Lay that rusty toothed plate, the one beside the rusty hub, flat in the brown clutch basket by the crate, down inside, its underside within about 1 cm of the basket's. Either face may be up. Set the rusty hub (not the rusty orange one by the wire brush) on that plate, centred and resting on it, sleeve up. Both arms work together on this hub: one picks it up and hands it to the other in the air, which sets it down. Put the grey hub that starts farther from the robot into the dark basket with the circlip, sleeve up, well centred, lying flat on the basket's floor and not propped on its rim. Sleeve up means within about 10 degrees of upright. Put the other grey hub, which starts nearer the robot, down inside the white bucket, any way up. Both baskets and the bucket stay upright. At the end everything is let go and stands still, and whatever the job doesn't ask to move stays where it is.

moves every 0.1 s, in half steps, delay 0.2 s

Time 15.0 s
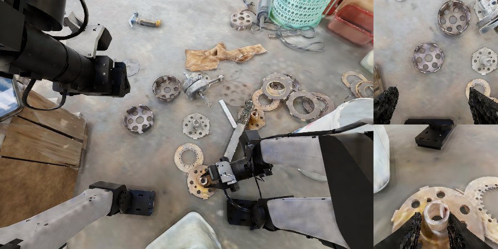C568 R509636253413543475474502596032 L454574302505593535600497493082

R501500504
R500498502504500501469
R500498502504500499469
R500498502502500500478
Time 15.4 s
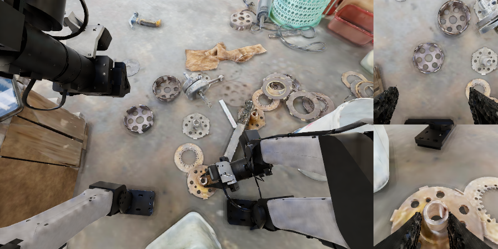C568 R509636254413543476473501596027 L454574302505593535600497493082

R500498502502500500477
R500500502500500500477
hold
hold
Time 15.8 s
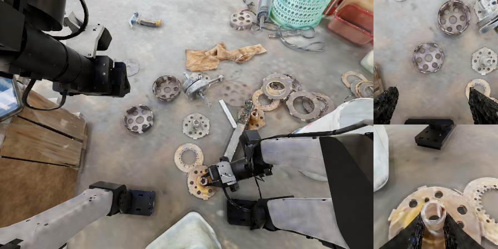C568 R509636254413543476473500596024 L454574302505593535600497493082

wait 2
R500490500
R500480500
R500452500500502500490
R500426498496504501490
R504408509490512502490 L507508496498498500500
R508404519484518503490 L515514493496496499500
R509428512478516503490 L515514493
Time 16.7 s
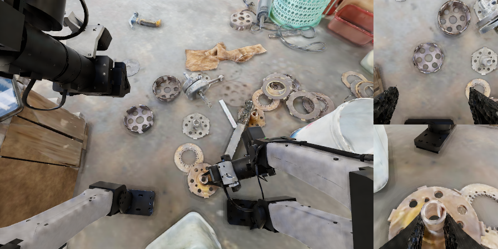C568 R509630255413546479473492596024 L454574302505593535600497493082

R513444524478518503490 L526530486492490500494
R521454540478522503490 L534546478490484500494
R524458554482522504490 L538554475488482503500
R524464564487520505490 L537558480489476505493
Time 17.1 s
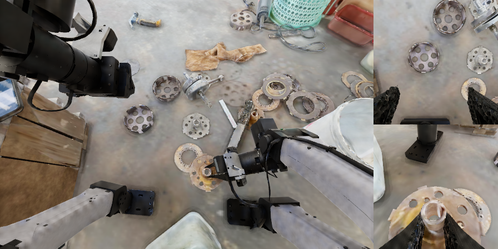C568 R511620261412546487481493598024 L458575301508594534600495492078

R523472567487520505490 L537558484491472504493
R526474574489520505490 L541564483489468505500
R518478555489516505490 L525550491493472506500
R519478557489516506490 L525552493493472506493
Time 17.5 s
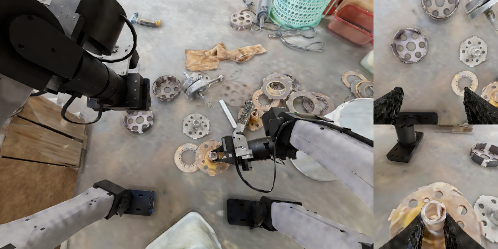C568 R516617272411545496493495600024 L467583296508596527600493497071

R519478561487518507490 L531562491490470508493
R528476580487524507490 L543574482486472509500
R520476563489520506490 L531564491488474509500
R521476567489520506490 L529564492490472508493
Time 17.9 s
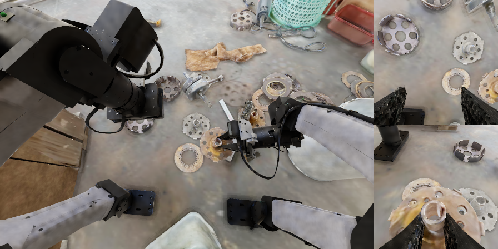C568 R520615282411546502500495600024 L475588292507597523599492506064

R521478575492522508490 L532564489490472508494
R529478594493526508490 L545576480488474509500
R522480575496522509490 L530566487490478510500
R523478579498522509490 L530566487490476510493
